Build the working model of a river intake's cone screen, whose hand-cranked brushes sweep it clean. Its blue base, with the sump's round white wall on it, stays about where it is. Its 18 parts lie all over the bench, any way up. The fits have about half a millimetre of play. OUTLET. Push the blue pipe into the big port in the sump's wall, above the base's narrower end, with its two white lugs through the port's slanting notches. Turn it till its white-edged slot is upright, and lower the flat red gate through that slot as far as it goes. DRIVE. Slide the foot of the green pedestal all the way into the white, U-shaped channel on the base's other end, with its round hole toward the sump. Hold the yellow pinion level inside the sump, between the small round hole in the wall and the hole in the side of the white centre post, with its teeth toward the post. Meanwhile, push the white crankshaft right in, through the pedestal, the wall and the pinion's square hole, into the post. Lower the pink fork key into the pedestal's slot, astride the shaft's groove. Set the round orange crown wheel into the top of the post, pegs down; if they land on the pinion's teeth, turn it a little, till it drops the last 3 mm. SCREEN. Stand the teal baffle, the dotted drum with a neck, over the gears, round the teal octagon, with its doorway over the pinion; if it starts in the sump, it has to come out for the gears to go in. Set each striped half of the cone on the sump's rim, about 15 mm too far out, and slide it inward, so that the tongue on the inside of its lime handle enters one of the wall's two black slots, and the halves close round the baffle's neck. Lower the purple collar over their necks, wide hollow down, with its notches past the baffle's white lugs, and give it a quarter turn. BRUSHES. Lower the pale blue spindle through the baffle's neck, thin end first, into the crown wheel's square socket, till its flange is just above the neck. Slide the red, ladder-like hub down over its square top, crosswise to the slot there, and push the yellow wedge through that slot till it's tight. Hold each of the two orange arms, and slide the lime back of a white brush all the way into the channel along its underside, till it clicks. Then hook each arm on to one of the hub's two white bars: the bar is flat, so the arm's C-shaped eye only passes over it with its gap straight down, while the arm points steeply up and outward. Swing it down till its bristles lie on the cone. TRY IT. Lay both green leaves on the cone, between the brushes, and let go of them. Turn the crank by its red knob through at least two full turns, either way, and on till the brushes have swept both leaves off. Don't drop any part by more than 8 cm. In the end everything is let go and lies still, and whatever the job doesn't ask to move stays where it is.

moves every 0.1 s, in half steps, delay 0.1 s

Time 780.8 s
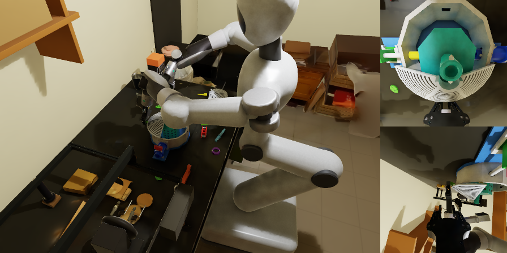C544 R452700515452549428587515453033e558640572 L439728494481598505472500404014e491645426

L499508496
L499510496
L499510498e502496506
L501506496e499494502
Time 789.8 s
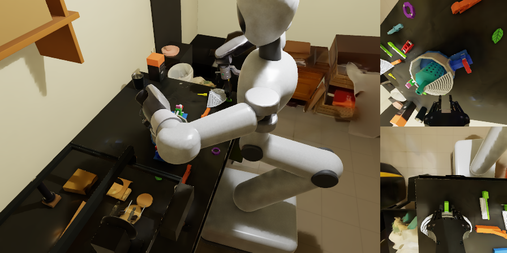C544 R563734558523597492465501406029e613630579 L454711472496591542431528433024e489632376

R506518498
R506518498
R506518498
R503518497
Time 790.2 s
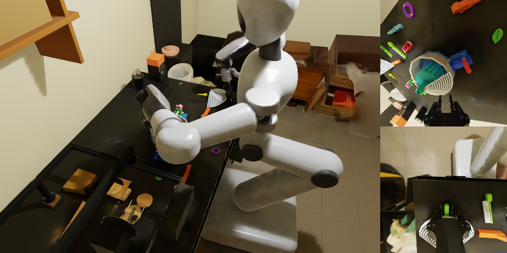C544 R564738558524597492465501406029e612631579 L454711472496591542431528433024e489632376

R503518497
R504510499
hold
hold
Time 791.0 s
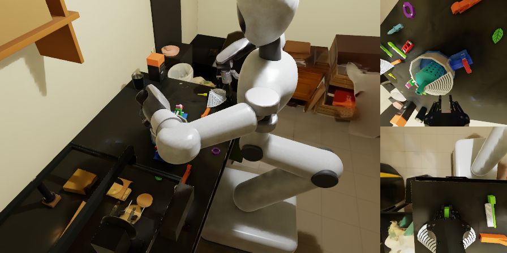C544 R565741557524597492465501406016e611631579 L454711472496591542431528433024e489632376

R500500500500500500488
R500500500500500500488
R500500500500500500488
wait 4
R500482500
R500464500
R491444498
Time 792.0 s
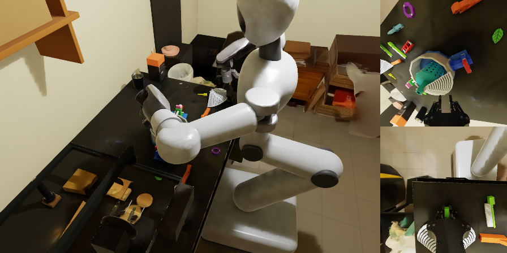C544 R566739557525597492465501406014e612631579 L454711472496591542431528433024e489632376

R489434497
R476448484500494508490
R465466473501488512490
R451486454500482515490
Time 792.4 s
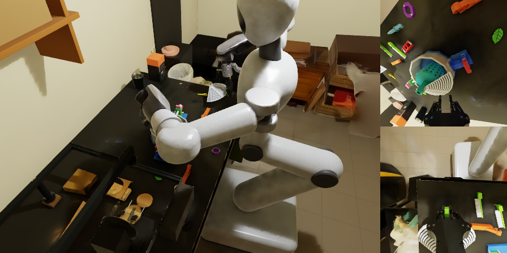C544 R564728555522597493468500405014e615629578 L454711472496591542431528433024e489632376

R438500439499478517490
R427500422497482518490
R421496411495488518490
R418484406494496516490
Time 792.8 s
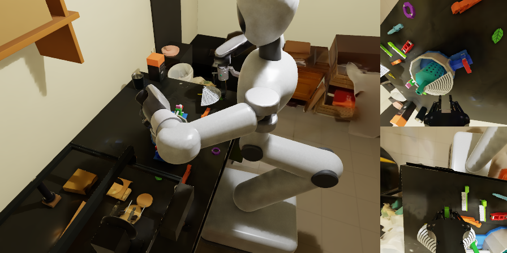C544 R551728543512599494478497402014e607632580 L454711472496591542431528433024e489632376

R418474406494502514490
R416468408494506514490e421540501
R418464407493508512490e419542495
R429466400490512509490
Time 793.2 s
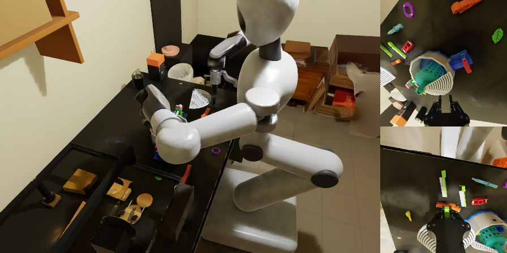C544 R534722525501600490474491404014e590637581 L454711472496591542431528433024e489632376

R424462406493514511490
R422462406495512510490
R423464402497508509490
R431472400500504506490
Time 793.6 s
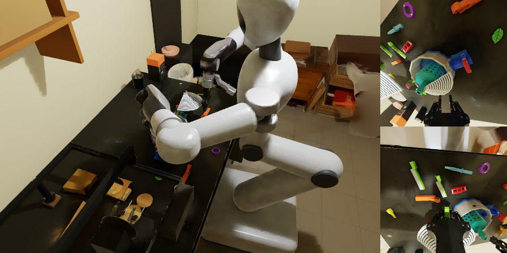C544 R519716506494599486465485408014e571642577 L454711472496591542431528433024e489632376

R438478395503500503490e375494437
R457494404508492498490e375468429
R471506417515486495490
R480520431517484493490
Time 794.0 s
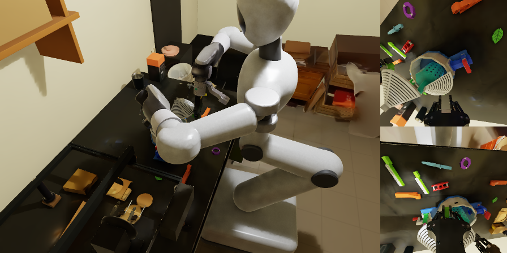C544 R509714487495599490465489407014e547642564 L454711472496591542431528433024e489632376

R487532435515484494490
R492548459511488495490
R498558473507492496490e465492452
R501552489e479484471
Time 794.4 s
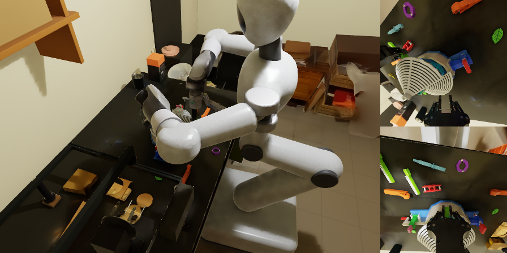C544 R507722476500600499474499404014e533640550 L454711472496591542431528433024e489632376

R498538499
R498518501
R501506498e497492497
hold
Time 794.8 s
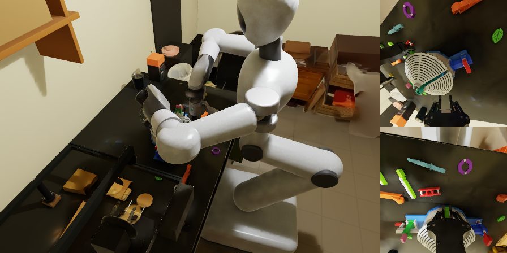C544 R507729476500600500474500403014e531639547 L454711472496591542431528433024e489632376

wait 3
R500500500
R502502501
R502504501e491468492
R501508502e488458487
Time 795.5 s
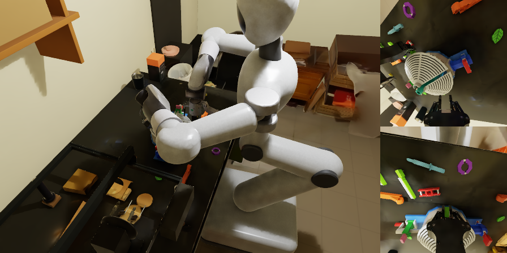C544 R507729475500600500474500403014e530637546 L454711472496591542431528433024e489632376

R495504506
R497504503
R496502501
R494502502e492468486
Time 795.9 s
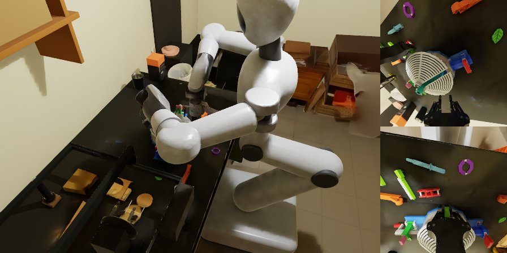C544 R507730476500600500474500403014e529632545 L454711472496591542431528433024e489632376

R492502502e491462484
R490498507
R493498504
R494500502
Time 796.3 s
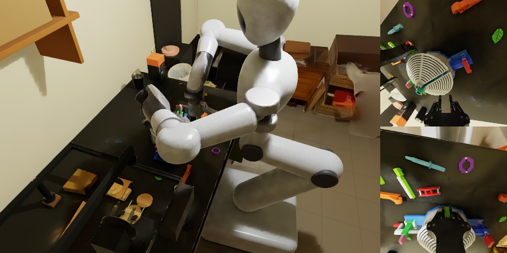C544 R505730476500600500474500403014e528628543 L454711472496591542431528433024e489632376

R492500502e495480489
R490500503e495476489
R489498505
R490500503
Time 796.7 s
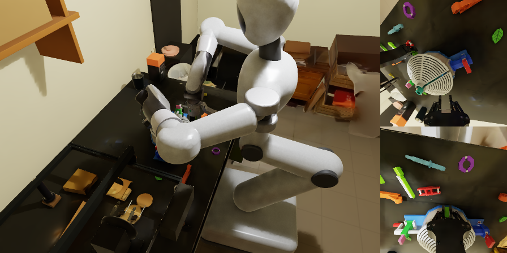C544 R505731476501600500475500403014e527626541 L454711472496591542431528433024e489632376

R488500503
R488498503
R490498503e498486492
R488500501e497486490
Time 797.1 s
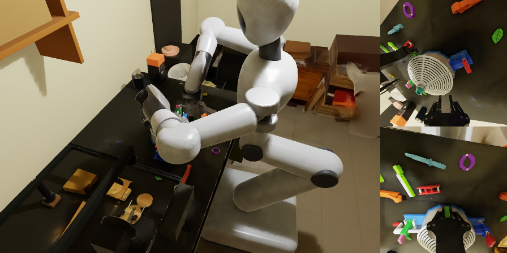C544 R504731477501600500474500403014e527625541 L454711472496591542431528433024e489632376

R488498503
R490498503
R490500503
R490500503
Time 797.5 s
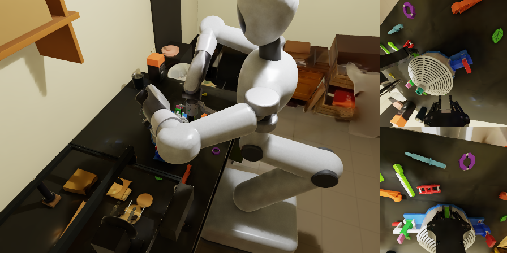C544 R503731477501600500475500403014e527624540 L454711472496591542431528433024e489632376

R490498501
R490498501
R490500503
R490500503
R490498501
R494498500501500502514
R496498501501500502512
R500498500500500500510
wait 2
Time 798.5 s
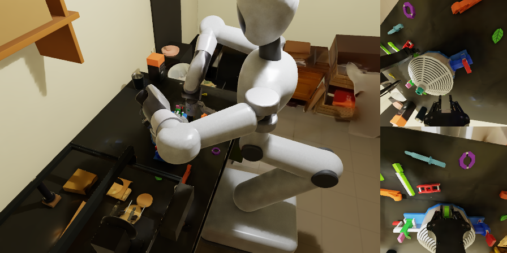C544 R503730477501600500475501403025e527623540 L454711472496591542431528433024e489632376

hold
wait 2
R502482499500500500532 L485488500502494499500
R500462500500500500531 L473476500504488499500
R498440499499498502520 L452456500508478498500
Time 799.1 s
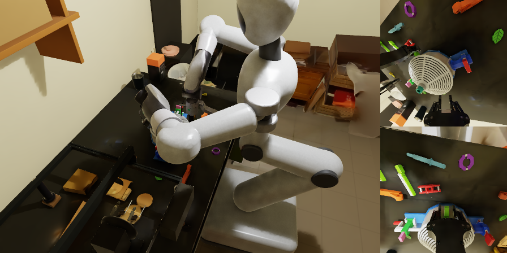C544 R503728477501600500475501403044e527622540 L453710472496590543433529432024e489631376

R498428499499494502505 L439444499510472497500
R503446495497484503500 L422432498510468499500
R507468489497476505500 L416426498512466499500
R519490486497466505500e503474495 L425432501512470499500
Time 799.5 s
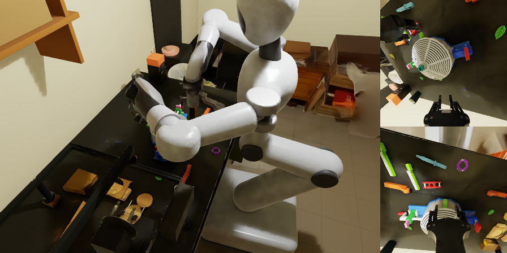C544 R504717476501600499481499402056e529616543 L443700472490588546446535423024e489628376

R522502481496460507500e503482495 L440444501508474500500
R526512484496454507500 L456460500506482498500
R532516480495450506500 L469470501506488498500e497504505
R534518482495450506500 L485486498502492499500e500510500
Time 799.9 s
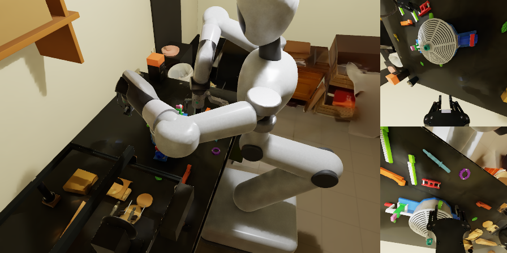C544 R509717472496600495515496401056e530614542 L429688472482585550462541417024e489625377

R534520482495450506500
R534520482495450506500e498528509
R534518480495450506500e499534511
R536518475493452504500
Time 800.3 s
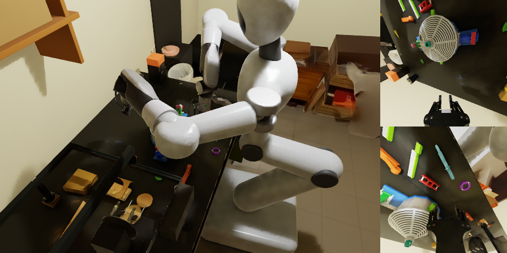C544 R515721468493599490551495414056e529616543 L428687472481585550464541416024e489626378

R535518477493452506500
R536518479493452506500
R536518481495450506500
R536518481495450506500
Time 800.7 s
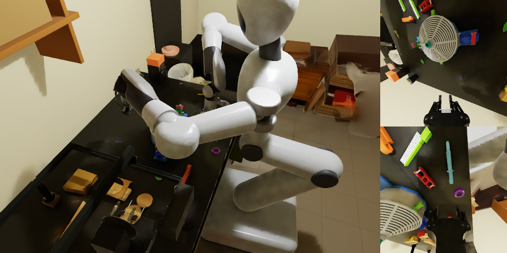C544 R521724463493598482579495438056e529621543 L428687472481585550464541416024e489626378

R536520479495450506500e499538504
R536520481495452506500e499538502
R537518477495454504500
R532516482497458503500
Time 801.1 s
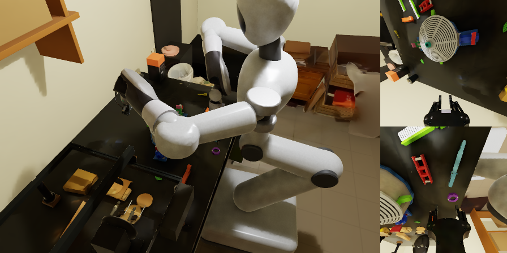C544 R527727458495597477596498471056e528626543 L428687472481585550465541416024e489626378

R527514486497464503500
R519510492499474502500
R513506496499482502500
R508504498500492500500
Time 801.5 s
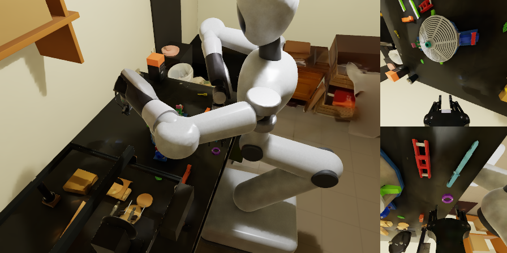C544 R532729455498596474600500494056e527626541 L428687472481585550465541416024e489626378

R504502501
hold
hold
hold
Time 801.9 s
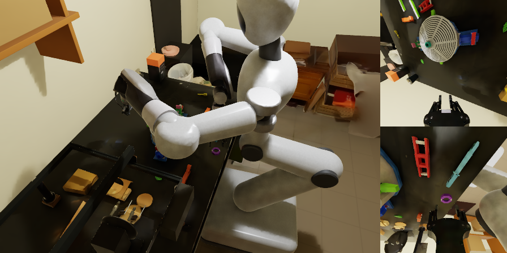C544 R533730455499597474600500496056e527626540 L428687472481585550465541416024e489626378

R499510498
R499516498
R501520498
R501520498
R503522497
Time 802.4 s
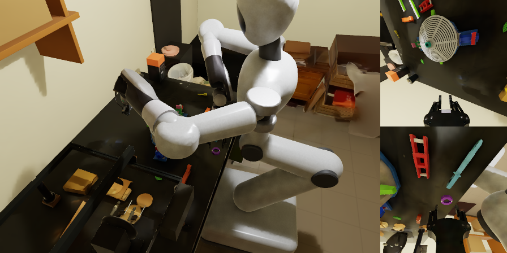C544 R532732455499597474600500496056e526628539 L428687472481585550465541416024e489626378

R501522496
R501522496
R501520496e501528502
R501520496e503530503
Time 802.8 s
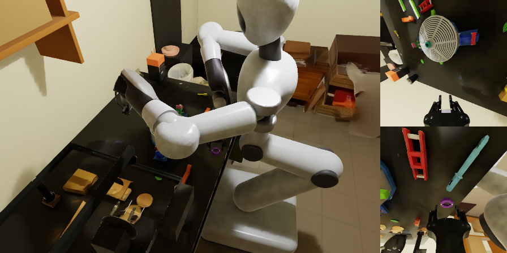C544 R532736454499597474600500496056e526631538 L428687472481585550465541416024e489626378

R502520493
R500520494
R501520496
R501512498
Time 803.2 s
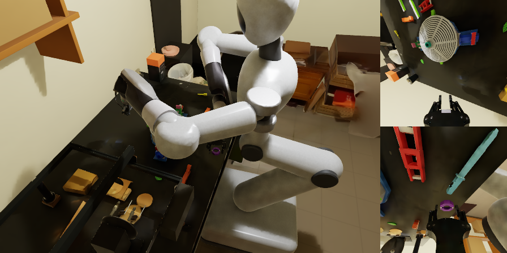C544 R533740453499597474600500496056e526635537 L428687472481585550465541416024e489626378

R502506499
hold
hold
hold
R498502501498498501460
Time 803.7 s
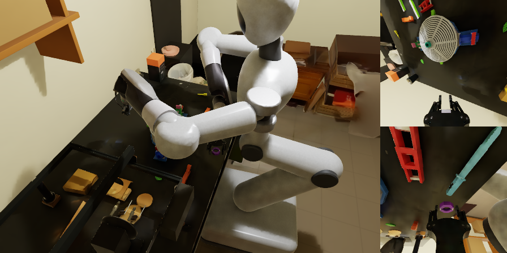C544 R533741453499597474600500496056e525636537 L428687472481585550465541416024e489626378

R498500501498498501460
R501502504502500499460
R501502504502500499460
R501500502500500500460
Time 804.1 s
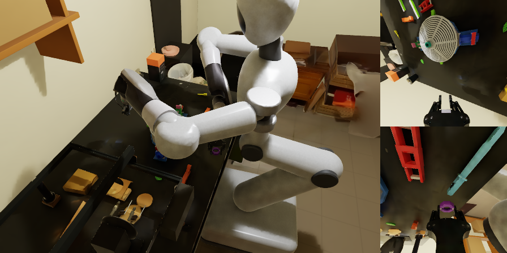C544 R533741452499596473600500497042e525636537 L428687472481585550465541416024e489626378

R501500502500500500460
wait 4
R501482502
R501464502
R494436495
R491420497
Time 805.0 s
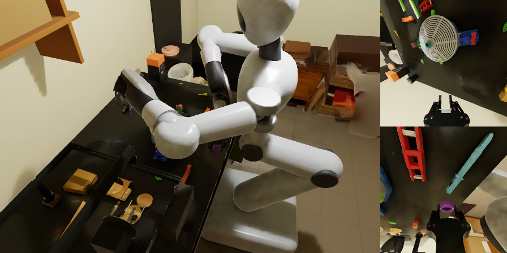C544 R533737454500597474600499497042e526633538 L428687472481585550465541416024e489626378

R472424504499502502490
R456432513499504502490
R430436525499508502490
R410438535497510503490
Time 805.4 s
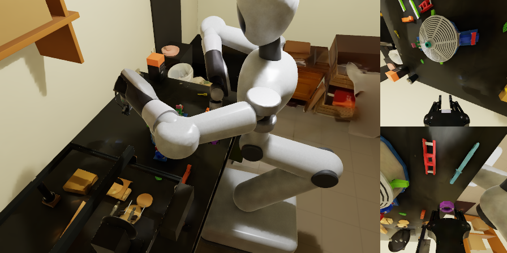C544 R528723456500597474600498495042e529623543 L428687472481585550465541416024e489626378

R392440543497512505490
R388438546499512504490
R388436546499512504490
R389438548499512504490
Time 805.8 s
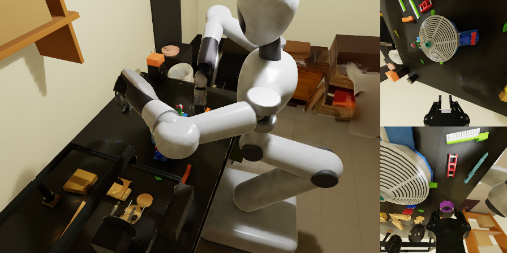C544 R509712465498597474599498488042e534612548 L428687472481585550465541416024e489626378

R390438549499512504490
R391438547499512504490
R400444542499510504490
R409450537501510504490
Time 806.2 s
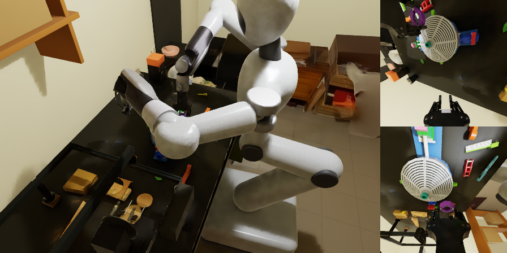C544 R488700476496596474598499480042e537605548 L428687472481585550465541416024e489626378

R427468530501508502490
R442484521
R464518513501502502490
R478542504
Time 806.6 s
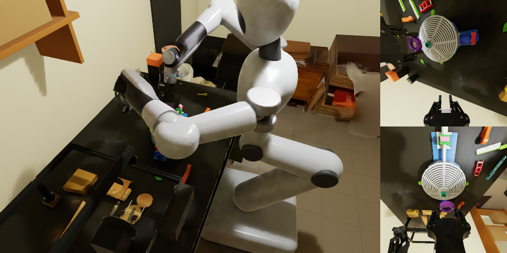C544 R475695482494596475597500476042e536602546 L428687472481585550465541416024e489626378

R493548498
R497540497
R499522496
R499506496e497512505
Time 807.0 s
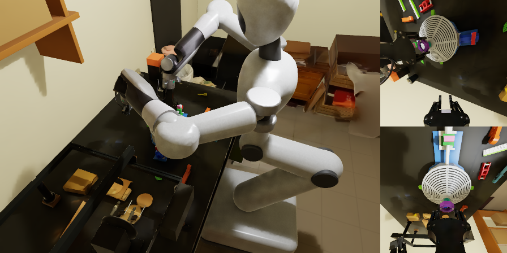C544 R473704483493597475597500475042e533607545 L428687472481585550465541416024e489626378

R496498495
R498496492
R498496494
R498496494
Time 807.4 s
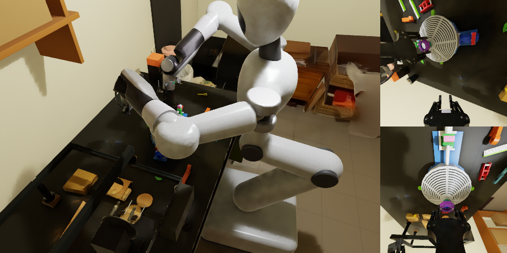C544 R473704483493597475597500475042e533609545 L428687472481585550465541416024e489626378

R498496494
hold
hold
hold
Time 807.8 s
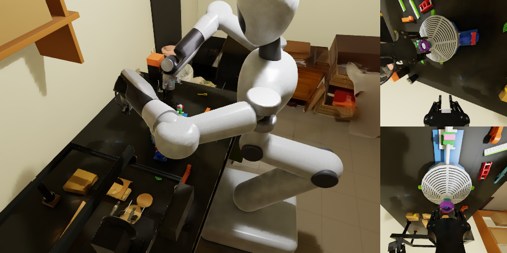C544 R473704482493597475597501475042e533609545 L428687472481585550465541416024e489626378

hold
R500502500
R500504500498500499490
R500506500
R501506502
R501508504
R499508504
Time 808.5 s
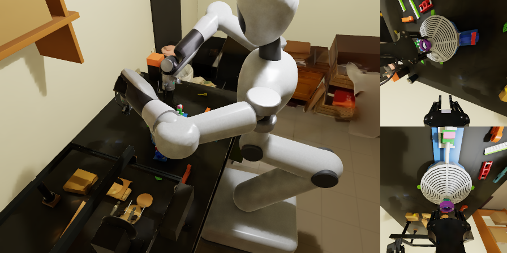C544 R473705482494596474597500475042e533609545 L428687472481585550465541416024e489626378

R499510504
R499506504
R501506502
R501508502
